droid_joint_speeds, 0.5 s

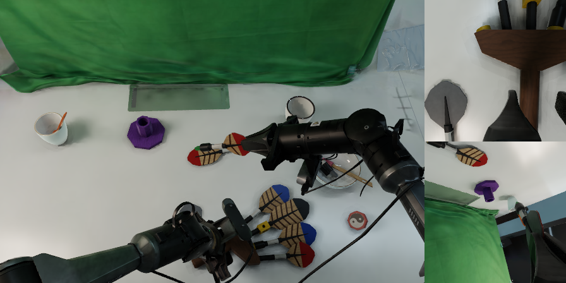R joints 9 93 -73 53 52 114, 356 -70 238, 26 78 -58, -84 48 27, 2. L joints -57 101 -58 1 33 8, 204 -11 43, 13 -24 -96, -90 -44 -1, 45. Camera 12 15 824, 51 -2 -86, -1 -100 2

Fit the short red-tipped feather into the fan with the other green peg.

[0.00, 0.00, 0.00, 0.00, 0.00, 0.00, 1.00, 0.00, 0.11, 0.01, 0.00, -0.12, 0.00, 0.54]
